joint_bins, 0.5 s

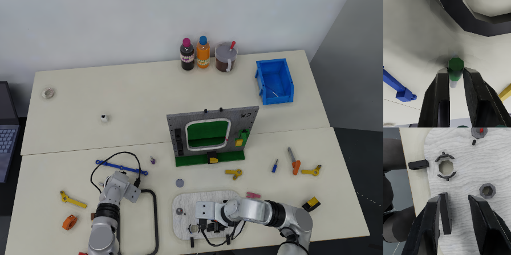R joints -64 -42 38 -30 69 91 18, 207 -24 91, -3 45 -89, 98 -15 -11, 28. L joints -69 51 -72 45 32 -10 -63, 362 308 17, 18 39 -90, -90 44 2, 13. Camera 79 22 1017, 44 -2 -90, -8 -100 -2

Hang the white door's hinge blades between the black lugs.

85 143 179 151 210 128 41 85 128 128 128 128 128 128 128 3
